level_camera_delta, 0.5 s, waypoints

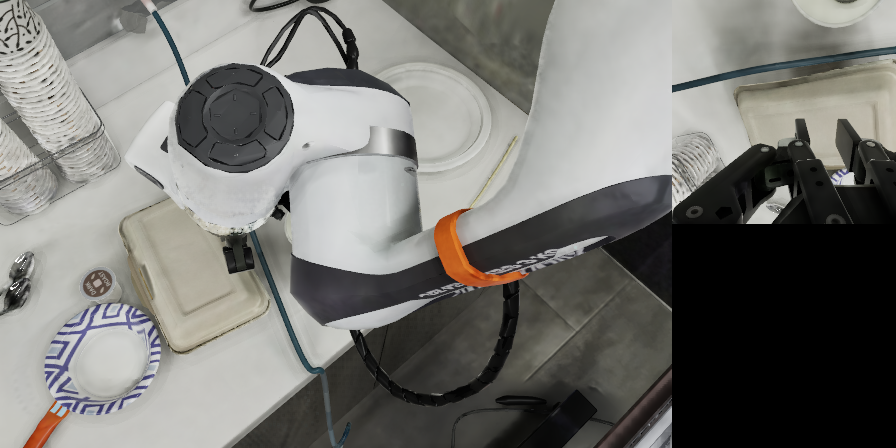R -134 588 308, -21 93 29, 22 33 -92, 27. Camera 777, -1 89 46, 100 1 0

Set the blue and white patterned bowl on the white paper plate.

R440503397533473514501
